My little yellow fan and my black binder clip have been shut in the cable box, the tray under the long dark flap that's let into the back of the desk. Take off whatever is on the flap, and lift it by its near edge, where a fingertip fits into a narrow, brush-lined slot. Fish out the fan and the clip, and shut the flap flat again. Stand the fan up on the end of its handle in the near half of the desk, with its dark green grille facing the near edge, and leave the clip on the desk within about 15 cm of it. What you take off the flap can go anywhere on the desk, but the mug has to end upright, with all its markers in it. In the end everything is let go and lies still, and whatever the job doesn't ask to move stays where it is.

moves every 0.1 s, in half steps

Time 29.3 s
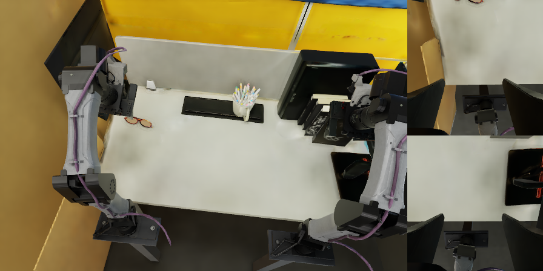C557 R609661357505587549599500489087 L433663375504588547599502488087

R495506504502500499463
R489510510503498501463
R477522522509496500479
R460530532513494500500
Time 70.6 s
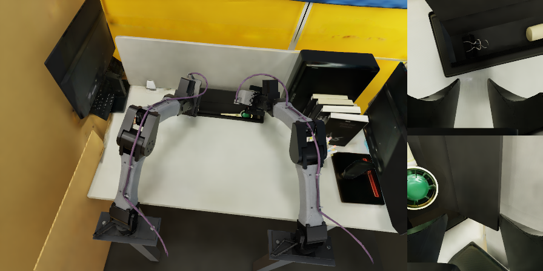C557 R567727449475566571519432571076 L490729434522573564595499468041

R463416478502542541500 L523514540489474505500
R460436477498542543500 L523512540489472505500
R461450479497544544500 L523514540491472504500
R465456477497544546500 L522512541491472504500
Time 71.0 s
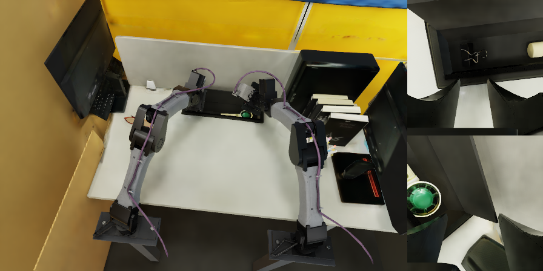C557 R565724447481564574543437565076 L495731440513579560598500479041

R464466475496546546500 L513508527495478503500
R465474473493546546500 L504504518500486500500
R466482472491546546500 L497502504501492502500
R466490470489546547500
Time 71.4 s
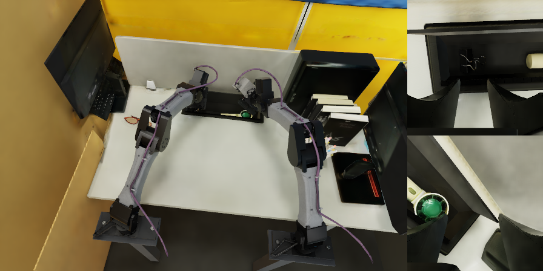C557 R563723446489562577566446553076 L496732443509580560599500485041

R467498467489546547500
R467506467487546546500
R466512465485546547500
R465512468485546547500
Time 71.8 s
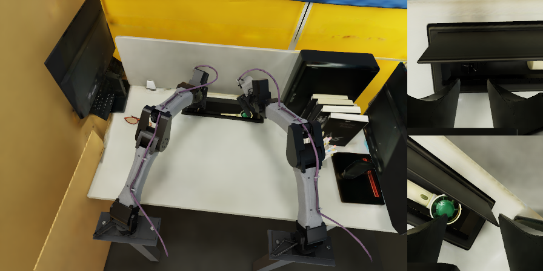C557 R562725442496566575584462538077 L495731443508580560599501486041

R462508476489546547500
R461506483493546546500
R460504490494542543500
R461498497495538540500
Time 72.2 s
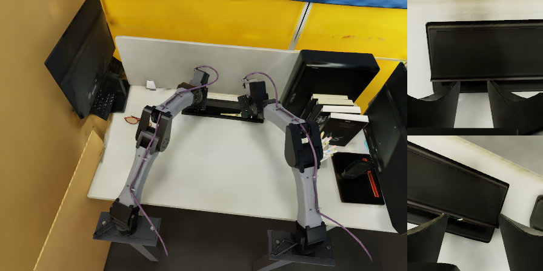C557 R562730438502570571596477519077 L495732443507580559599501487041

R460490504499532536500
R460490504499532536500 L501494506
R461498506499536540500 L501494506
R460504508499540545500 L501494506
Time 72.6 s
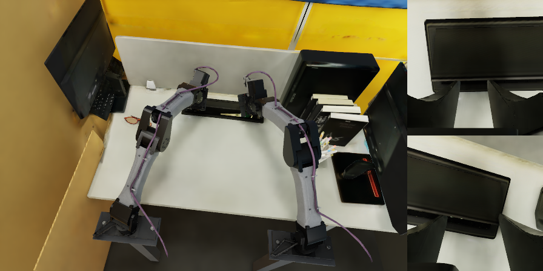C557 R561730438506572569598481512078 L495733442507581559599501487041

R461506507500536542500 L501494506
R462506509502532541500 L500494504
R462508509504530540500 L500494504
R462508509504530540500 L502494504
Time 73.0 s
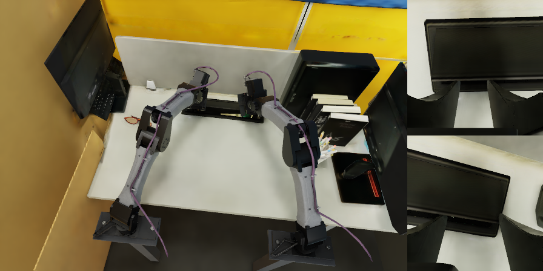C557 R561730438507573568598481510078 L495733442507581559599501487041

R462508509504530540500 L502494504
R462508509504530540500 L502494504
R460508510504528540500 L502496504
R460508510504528540500 L502496504
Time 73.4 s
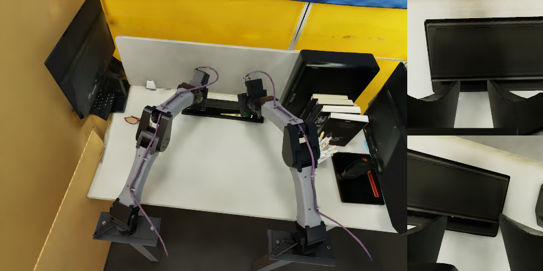C557 R561730438508573568598481509078 L495733442507581559599501487041

R460508510502528541500 L502496504
R460508510504528540500 L502496504
R460508510505528542500 L502496504
R460508510505528542500 L502496504
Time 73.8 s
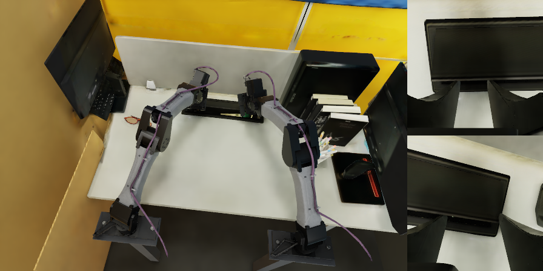C557 R561730437508573568598481509078 L495733442507581559599501487041

R462508509504528540500 L502496504
R500500500500500500500 L500500500
hold
R496500500
R496500500
R496500500
R495494494 L500502500505500497500
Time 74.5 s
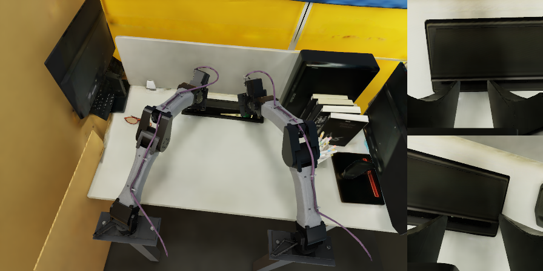C557 R561730438508573568598481509077 L495733442506580559599502487041

R494486487 L500502500512500497500
R492468473 L502504499522502494500
R489446459 L503500501530504492500
R483442464502508514500 L503494507538504491500
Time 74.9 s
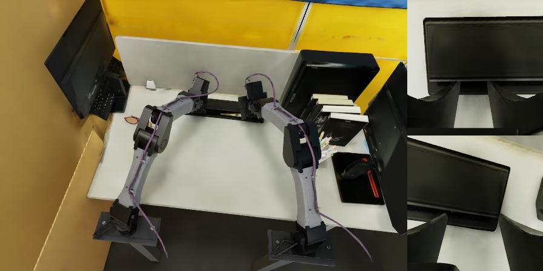C557 R562731434510574566597479509077 L496735442506575566599502488041

R467438478508514525500 L503488510542504491500
R451442495513520536500 L501490511541506494500
R442450499514522544500 L495494507539506497500
R448446503514516538500 L480516481522502505500
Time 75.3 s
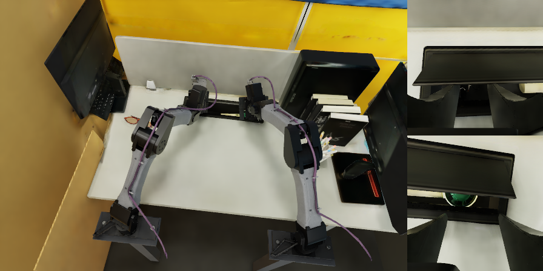C557 R560733432509575565599490497077 L499732448514547587599496486041

R456444501511506528500 L477520475518500509500
R463438502511500519500 L478510477511500508500
R466438503511496515500 L477508480505500511500
R468436502511496513500 L481502487498500510500
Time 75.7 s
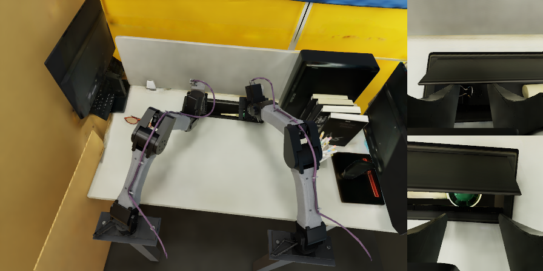C557 R559733432508575565600495493077 L498731449514537592599497486041

R468436502511494513500 L484494494495500509500
R472440502509496509500 L488488503493500508500
R483458501505496506500 L493480514491500509500
R491484500 L494476525490500507500
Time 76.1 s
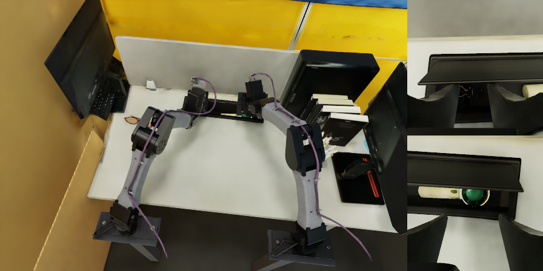C557 R555726432503573569600500495077 L499729450513540591599499486041

R498498501 L495478531489500505500
L491496531487500506500
R502498504 L489512528483500506500
R502498504 L488520517485502505500
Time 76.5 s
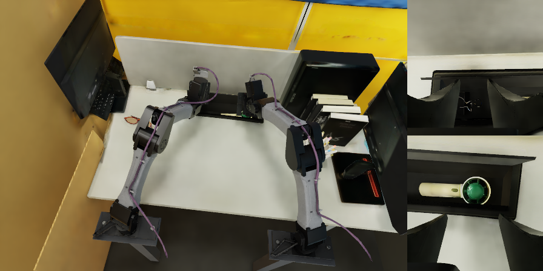C557 R555726431503573568600500496077 L500724457512543589599500487041

R501496506 L488524512487502504500
R501496506 L489526510488502503500
R501498506 L489528510488502503500
R502502504 L488528503488502503500
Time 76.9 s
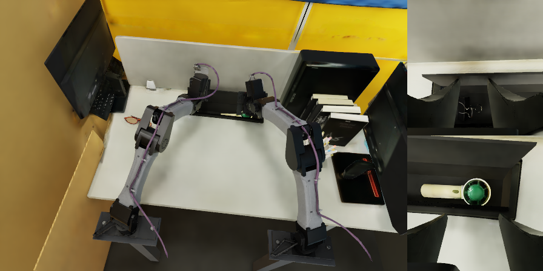C557 R555725432503573569600501496077 L500723460512544589599499487041

R503506501 L487528502488502503500
R503506501 L488530503488502503500
R503506501 L487534502489502505500
R503506501 L486536498489500505500
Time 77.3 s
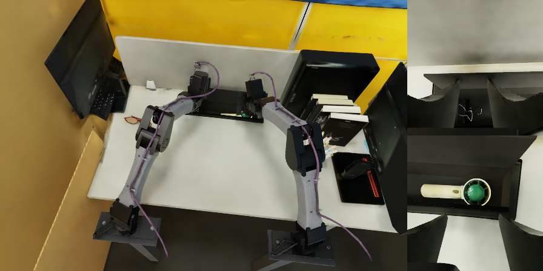C557 R555725432503573569600501496077 L500722462512545588599499487041

R503506501 L487536500491500504500
R503506501 L487536500491502504500
R503506501 L488536499490502503500
R503504501 L487536500492502502500
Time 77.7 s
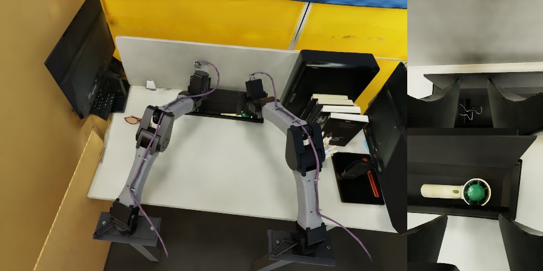C557 R555725432503573569600501496077 L500722462512546588599500487041

R503504501 L487536500493500503500
R502504499 L487538500493500503500
R502506499 L487536500493500503500
R502506499 L488536499492502502500
R502506499 L488536499492502502500
R502506499 L487536500492502502500
R500506500 L487536500493500503500
R500506500 L487536500493500503500
R500504500 L487536500493500503500
L488536499492502502500
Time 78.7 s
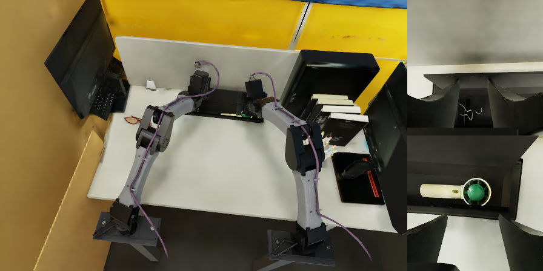C557 R555726432503573568600501496077 L500722462512546588599500487041

L488536499492502502500
L488536499492502502500
R503502505 L485536487488500503500
R503506510 L484536476484500503500
R501512517 L482538453474502506500
R502516519 L480540434466502507500
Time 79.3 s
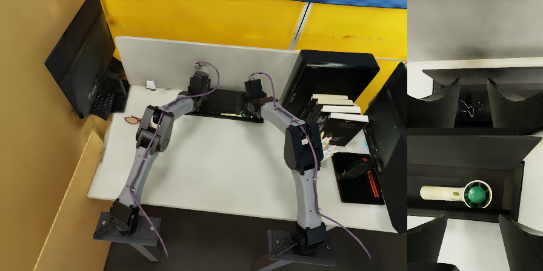C557 R554727434503573569600501496077 L499726459511551585599501486041

R503512516 L482528440470500503500
R507510514501498497500 L486514443470500501500
R508506516 L489506445467500500500
R510506517 L495498452469500499500
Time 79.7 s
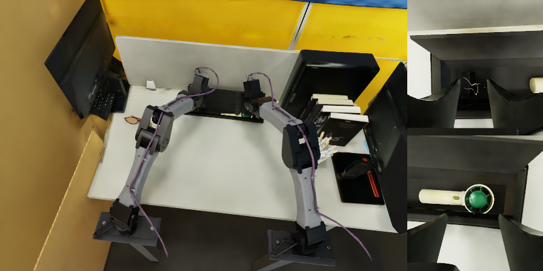C557 R554729435503573569600500496077 L497733452508565575599504486041

R511506515 L500482473482500495500
R512506512 L500492476483500497500
R510504511 L496508469479500499500
R508504512 L494516469478500500500
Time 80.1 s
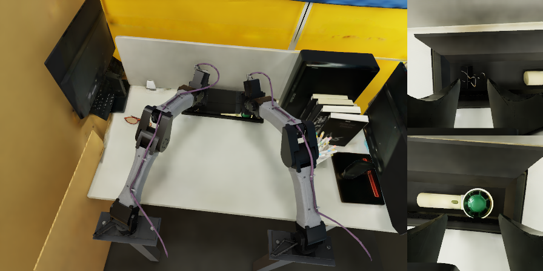C557 R554730437503572569600500496077 L497729450509570571599502486041

R507506510 L493526468476500500500
R509508509 L493536468474500501500
R511508508 L490546465472500502500
R510504506 L490546469477500502500
